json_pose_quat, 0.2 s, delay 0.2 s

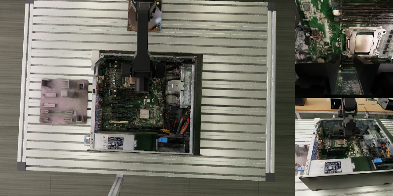R 287 -27 42, 0 0 -100, -10 -99 0, 30. Camera 467 -20 1399, -5 0 -100, 6 100 0
{"arm": {"position": [0.287, -0.027, 0.042], "rotation": [0.001, -0.999, 0.051, -0.002], "gripper": 0.030}}

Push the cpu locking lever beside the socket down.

{"arm": {"position": [0.296, -0.036, 0.075], "rotation": [0.000, -0.998, 0.052, -0.018]}}
